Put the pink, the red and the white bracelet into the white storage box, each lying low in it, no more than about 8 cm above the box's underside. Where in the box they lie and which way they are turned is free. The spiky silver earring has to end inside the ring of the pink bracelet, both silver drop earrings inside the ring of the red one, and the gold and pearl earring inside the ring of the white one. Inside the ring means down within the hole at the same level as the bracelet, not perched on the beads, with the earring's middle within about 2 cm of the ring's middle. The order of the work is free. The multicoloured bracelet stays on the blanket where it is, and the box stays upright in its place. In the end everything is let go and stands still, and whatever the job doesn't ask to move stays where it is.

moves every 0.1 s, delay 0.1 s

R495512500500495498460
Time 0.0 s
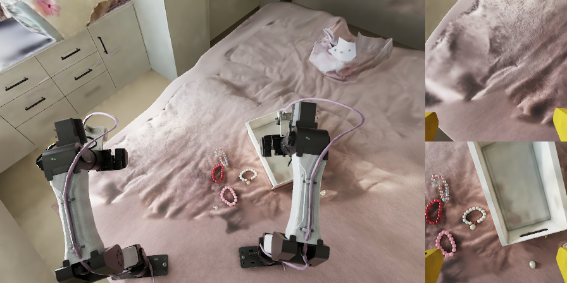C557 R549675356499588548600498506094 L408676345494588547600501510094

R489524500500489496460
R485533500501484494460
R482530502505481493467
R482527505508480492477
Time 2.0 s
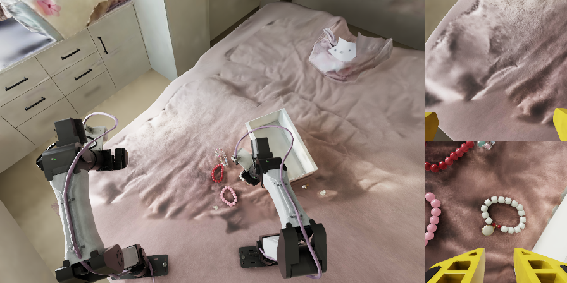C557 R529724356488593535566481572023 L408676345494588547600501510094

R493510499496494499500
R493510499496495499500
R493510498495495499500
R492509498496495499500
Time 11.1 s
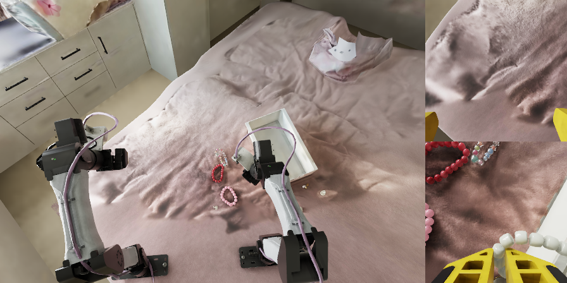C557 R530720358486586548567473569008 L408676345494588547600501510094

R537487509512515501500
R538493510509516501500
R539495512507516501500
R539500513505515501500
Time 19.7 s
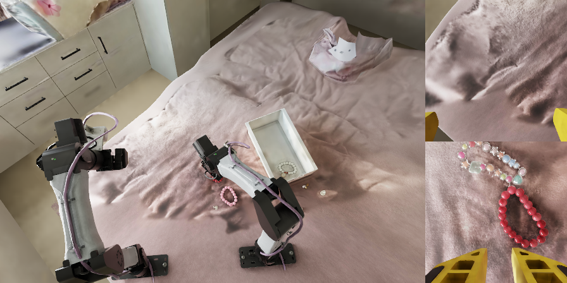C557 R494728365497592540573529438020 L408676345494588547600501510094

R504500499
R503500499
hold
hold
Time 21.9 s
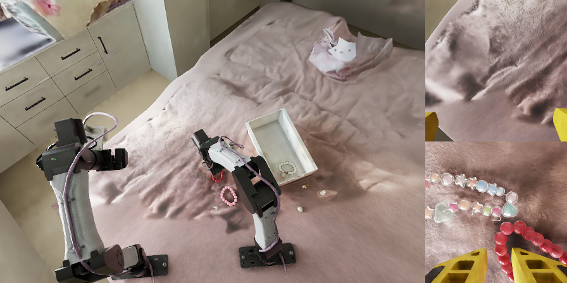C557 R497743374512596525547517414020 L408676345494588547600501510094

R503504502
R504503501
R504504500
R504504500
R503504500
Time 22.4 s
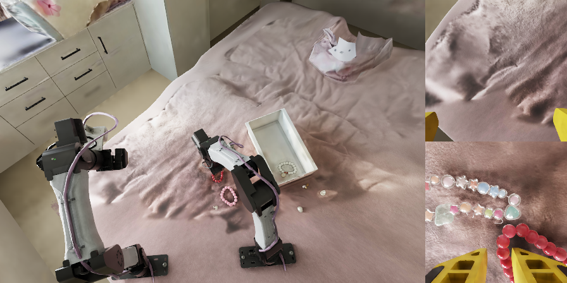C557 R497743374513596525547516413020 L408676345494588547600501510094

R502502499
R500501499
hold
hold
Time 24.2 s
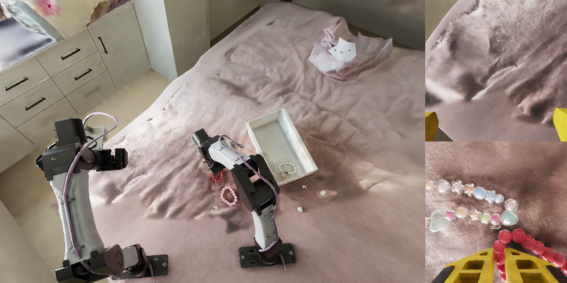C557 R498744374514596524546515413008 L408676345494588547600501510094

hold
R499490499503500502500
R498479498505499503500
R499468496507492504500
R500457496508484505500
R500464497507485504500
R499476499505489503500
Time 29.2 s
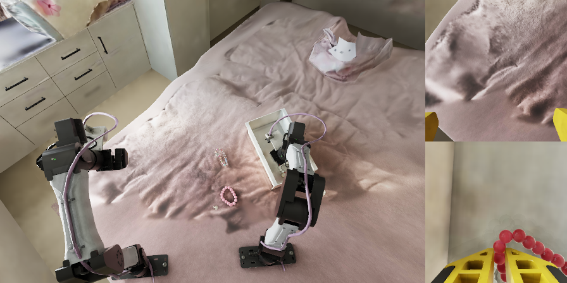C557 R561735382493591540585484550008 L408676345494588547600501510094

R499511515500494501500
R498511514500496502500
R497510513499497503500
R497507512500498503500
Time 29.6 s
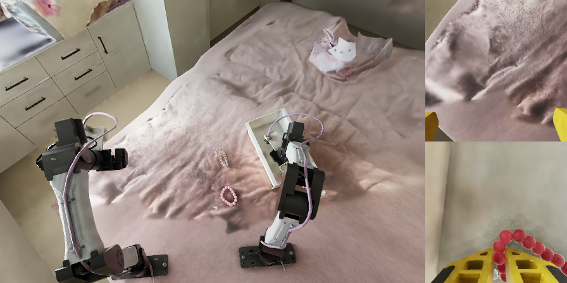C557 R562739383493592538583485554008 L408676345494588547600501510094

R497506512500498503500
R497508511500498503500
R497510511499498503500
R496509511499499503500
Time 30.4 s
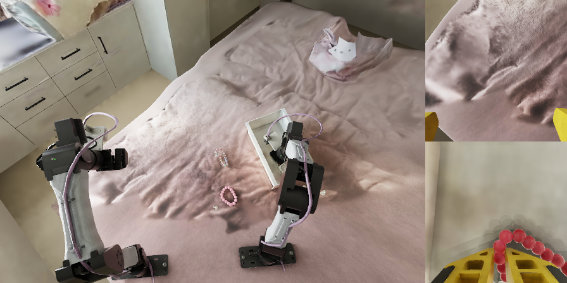C557 R562741385492593536582486555008 L408676345494588547600501510094

R497502508
R497502507
R497501504
R498500502
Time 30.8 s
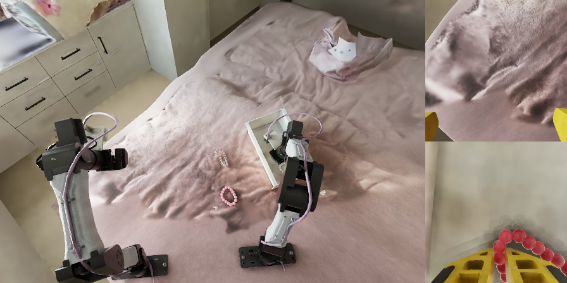C557 R562742386490593536582487555008 L408676345494588547600501510094

hold
hold
hold
hold
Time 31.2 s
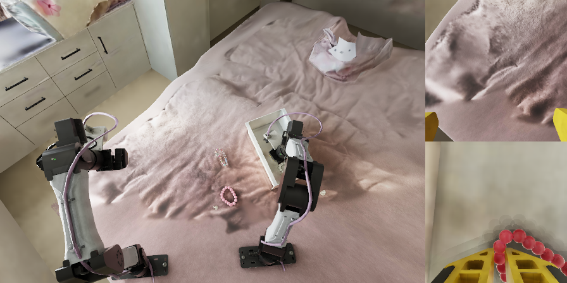C557 R562742387489593536582488555008 L408676345494588547600501510094

R500501500500500500514
R500501500500500500512
R500501500500500500507
hold
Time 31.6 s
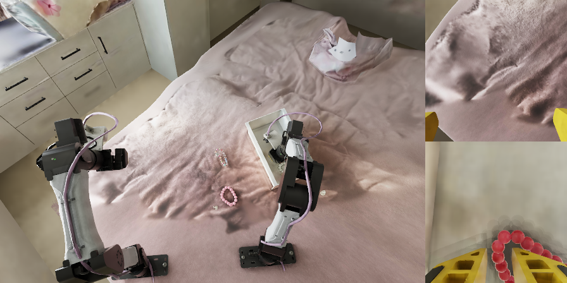C557 R562742387490593536582487555020 L408676345494588547600501510094

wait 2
R501490495502501499500
R502480491504501498500
R503468487506509499500
R504457484507517499500
R502453482508524500500
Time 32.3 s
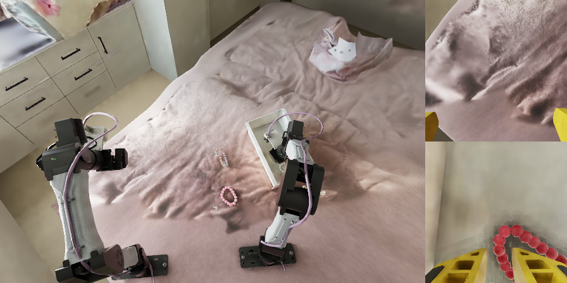C557 R561735386491591542585485551020 L408676345494588547600501510094

R502456478507528501500
R495464472505528502500
R489469470505527504500
R481477467504526505500
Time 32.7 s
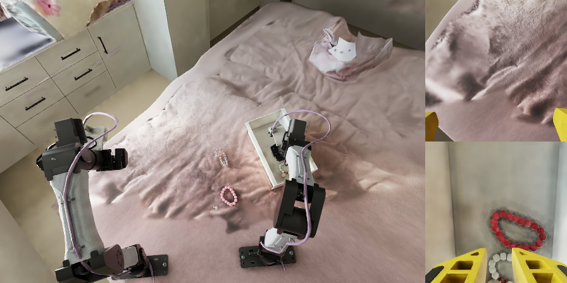C557 R560723381499586550594483530020 L408676345494588547600501510094

R477483465503525506500
R473492465501523506500
R472499466500522507500
R473506467499521507500
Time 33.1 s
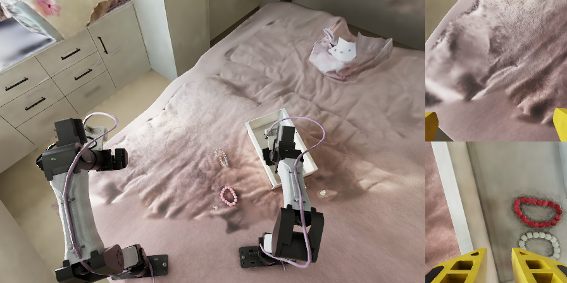C557 R549717371502584554599491510020 L408676345494588547600501510094

R473509468498520506500
R474510470498519506500
R475509472499518505500
R476510472499518504500
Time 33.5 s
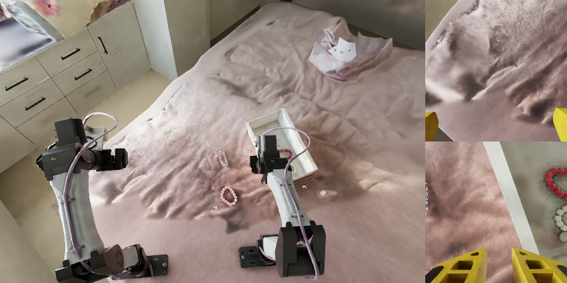C557 R536720363501586551600500498020 L408676345494588547600501510094

R476510472500517504500
R476510472500516504500
R477510472500516503500
R477510473501515502500
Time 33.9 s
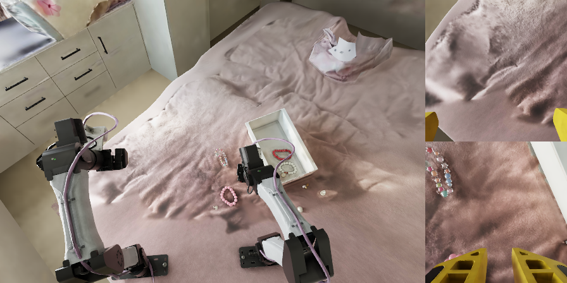C557 R526723355499587549599506490020 L408676345494588547600501510094

R477510474501515501500
R479510474501515503500
R482509477501515504500
R493507484501513502500
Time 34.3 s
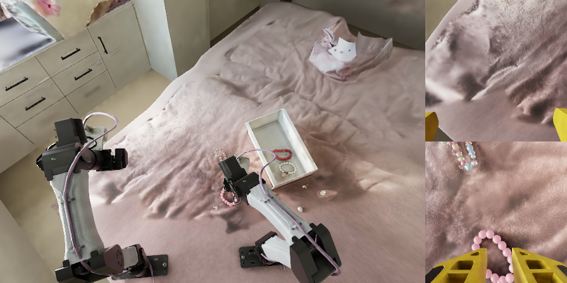C557 R512727346497589546598512483020 L408676345494588547600501510094

R495506486501512502500
R496506488501511502500
R494508487500509501500
R497508489500508500500
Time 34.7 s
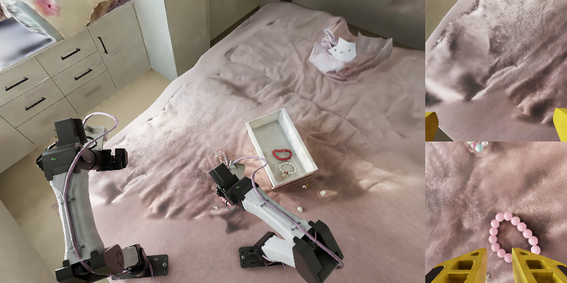C557 R506728342494589545595519477020 L408676345494588547600501510094

R500507491500506498500
R502506493501504497500
R504506494501502496500
R504505494501501495500
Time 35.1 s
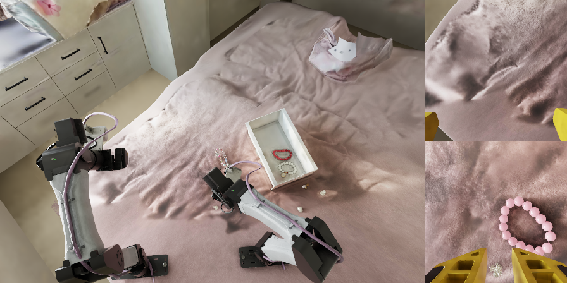C557 R503729339492590544594521474020 L408676345494588547600501510094

R504505495502500495500
R504505495502500495500
R505505496502500495500
R507504498502501495500
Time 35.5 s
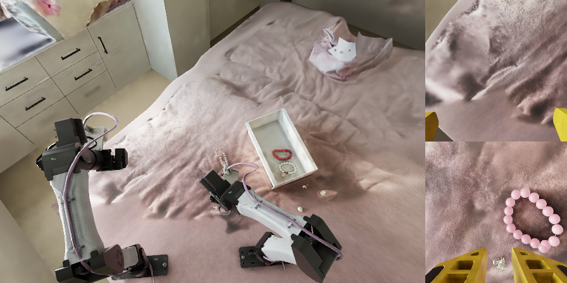C557 R500730337491590543595521476020 L408676345494588547600501510094

R509504499502502495500
R510503500503502495500
R510502500503502495500
R511502501503502495500
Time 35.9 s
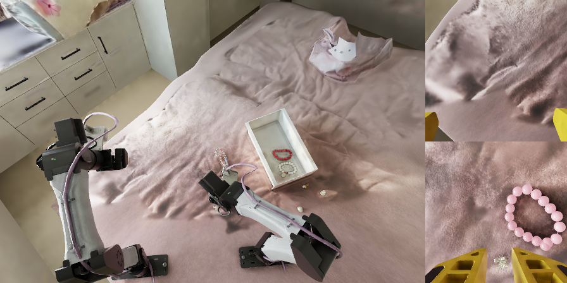C557 R500730337491590542595521476020 L408676345494588547600501510094

R511502501503502495500
R510502501502501495500
R506500501502501497500
R504499500
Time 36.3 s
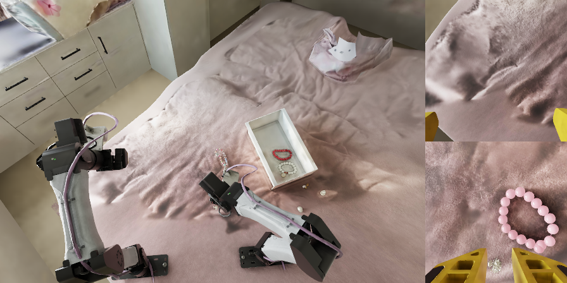C557 R502731337495590544595517475020 L408676345494588547600501510094

R502499500
hold
hold
hold
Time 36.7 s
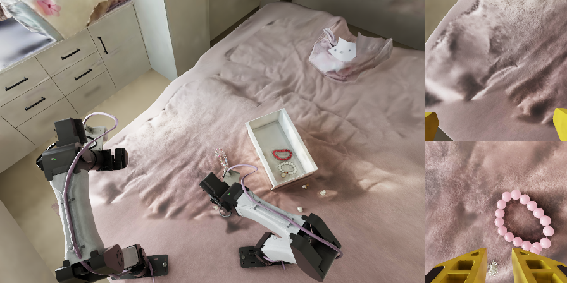C557 R503731337496590544595516475020 L408676345494588547600501510094

hold
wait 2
R497509506496501497506
R495519512492502493506
R494518512493502494500
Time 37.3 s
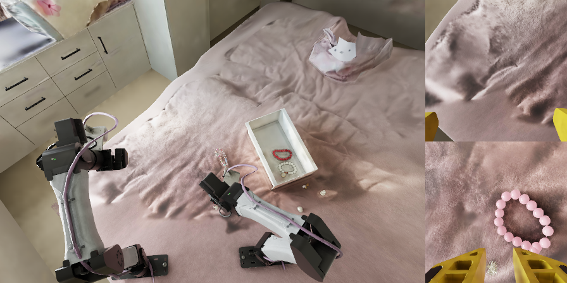C557 R503733337498590543596514475024 L408676345494588547600501510094

R494516514493503495500
R495513515495503497500
R494514516495504497500
R496515512494503497500
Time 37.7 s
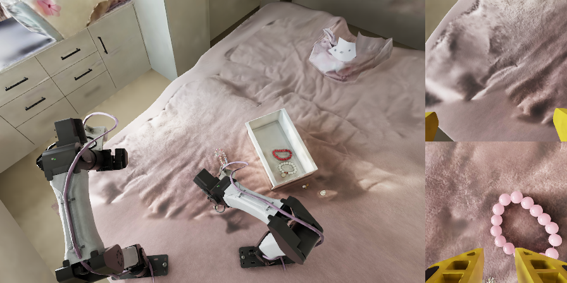C557 R502740340508593535596502471025 L408676345494588547600501510094

R497512510495503498500
R498509510496503498500
R498509508497502499500
R498509507497502499500
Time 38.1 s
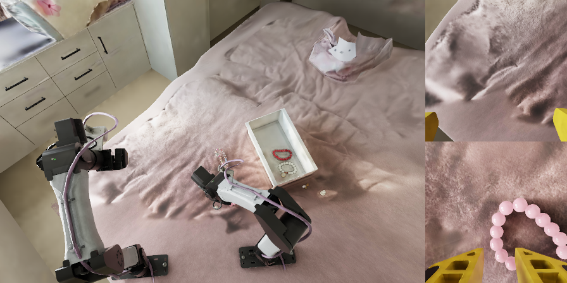C557 R502743342513594531595497470025 L408676345494588547600501510094

R499509507497502499500
R499509508496502499500
R498507508497502499500
R498504506
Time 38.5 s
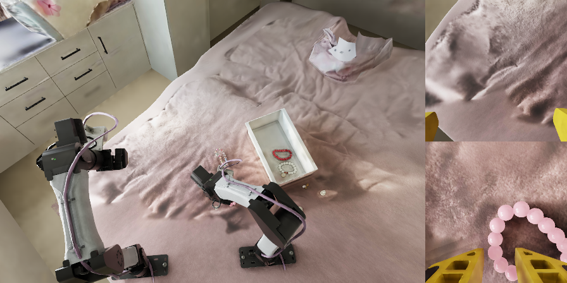C557 R502746342516595528595494469025 L408676345494588547600501510094

R497502504
R498501504
R498501504
R498501504
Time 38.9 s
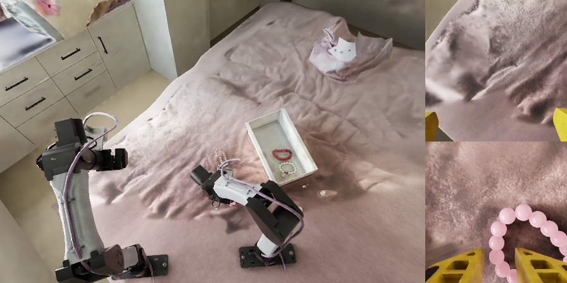C557 R502747343516595528595493468025 L408676345494588547600501510094

R498502503
R499502501
hold
hold
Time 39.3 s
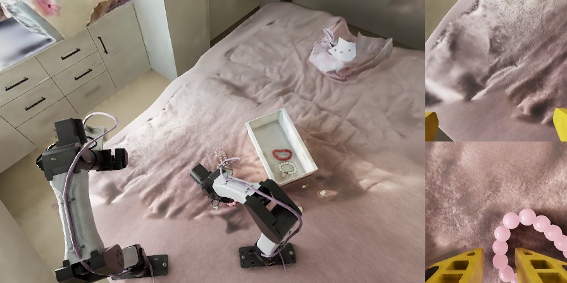C557 R502747344516595527594493468025 L408676345494588547600501510094

hold
hold
R499500501500500500495
R500500501500500500495
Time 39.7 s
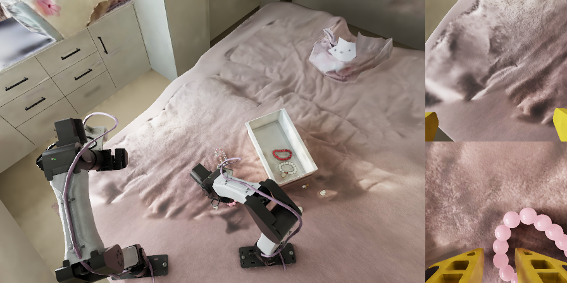C557 R502747344516595526594493468025 L408676345494588547600501510094

R500500501500500500494
R501500500500500500494
R500500499500500500494
R500500499500500500494
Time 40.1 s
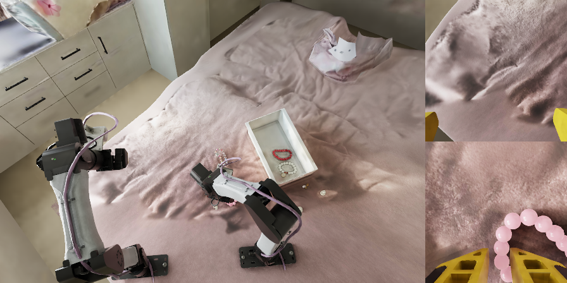C557 R502747344516595526594493467015 L408676345494588547600501510094

R500500499500500500494
R500500499500500500495
R500500499500500500495
R500500499500500500495
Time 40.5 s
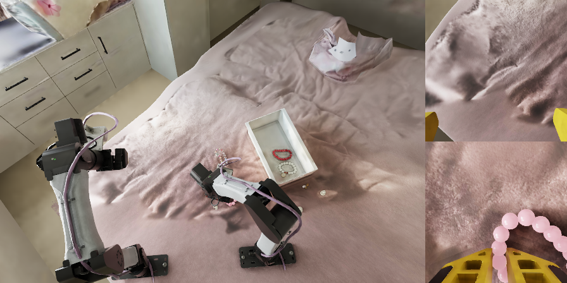C557 R502747344516595526594493467010 L408676345494588547600501510094

R500500499500500500495
R500500500500500500507
hold
hold
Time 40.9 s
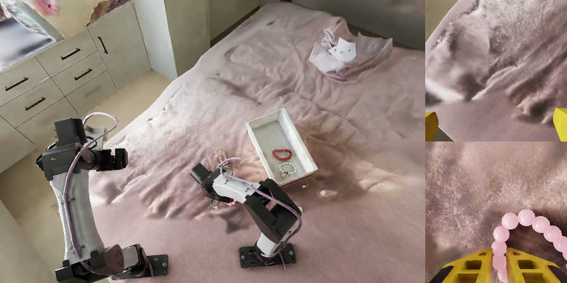C557 R502747344516595526594493467010 L408676345494588547600501510094

hold
R499489499504499503500
R498478497507499507500
R499466497510493510500
R500459497511487512500
R500473498507488507500
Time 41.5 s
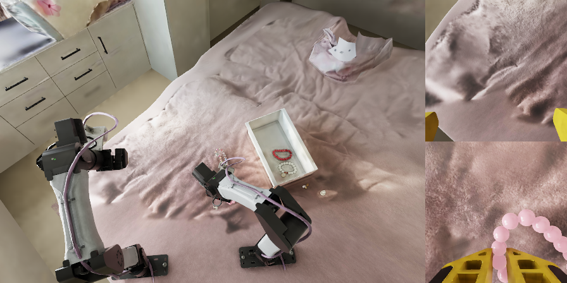C557 R501738344505593535596505471010 L408676345494588547600501510094

R500489498503491503500
R501502498499495499500
R501504498499497499500
R502504499
